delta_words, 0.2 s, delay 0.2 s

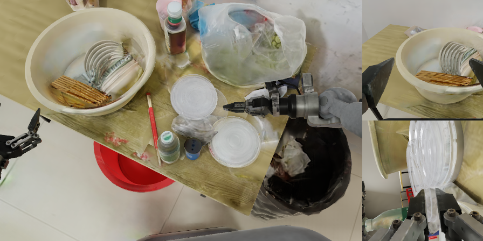R 132 904 364, -97 24 7, 25 97 6, 15. L -357 686 276, 12 28 95, 99 2 -13, 88. Camera 962, 0 94 34, 100 0 0

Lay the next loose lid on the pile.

R left 3 up 40 away 2 tipnear 3 cw 4 close 15
